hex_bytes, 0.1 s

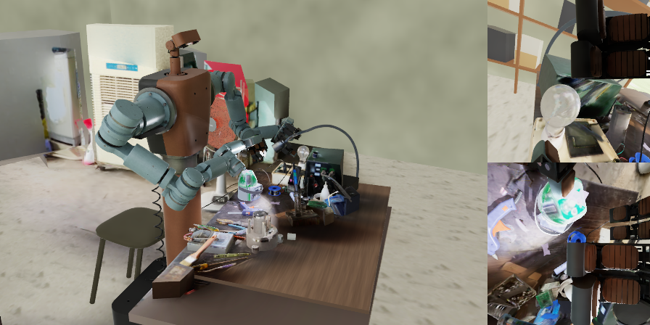R 27 697 1887, 21 97 -11, -75 8 -66, 69, tips -74 -65 114, -90 -145 119, -67 -158 116, -14 -82 62, 5 -92 52. L 233 698 2079, 76 60 -25, 1 -40 -92, 147, tips -81 47 121, -118 210 87, -92 222 82, -12 82 61, 8 92 53. Camera 842, 0 34 94, 100 0 0

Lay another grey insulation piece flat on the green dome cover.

8008008008008008007F8800800800800800800800800800800800800800800800800800800800800800008800800800800800800800800800800800800800800800
